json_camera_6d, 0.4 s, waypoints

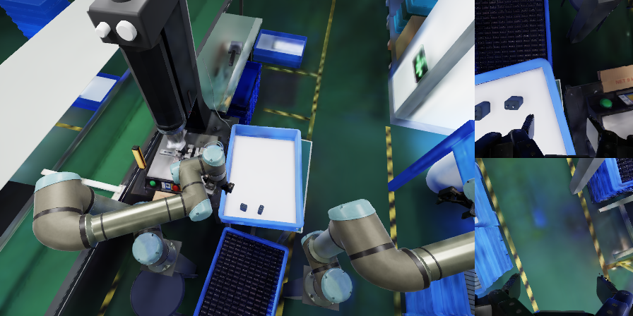R 808 195 915, 0 50 86, -81 -50 29, 87. L -80 144 1102, 1 50 87, -92 -33 20, 64. Camera 1270, 0 -50 -86
{"right": {"position": [0.808, 0.195, 0.915], "rotation": [-0.580, 0.703, -0.412, -0.815, -0.502, 0.290], "gripper": 0.087}, "left": {"position": [-0.080, 0.144, 1.102], "rotation": [-0.387, 0.800, -0.458, -0.922, -0.333, 0.198], "gripper": 0.064}}

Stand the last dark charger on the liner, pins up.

{"right": {"position": [0.808, 0.195, 0.915], "rotation": [-0.579, 0.703, -0.413, -0.815, -0.502, 0.290], "gripper": 0.088}, "left": {"position": [-0.179, 0.102, 1.068], "rotation": [-0.387, 0.800, -0.459, -0.922, -0.333, 0.198], "gripper": 0.063}}
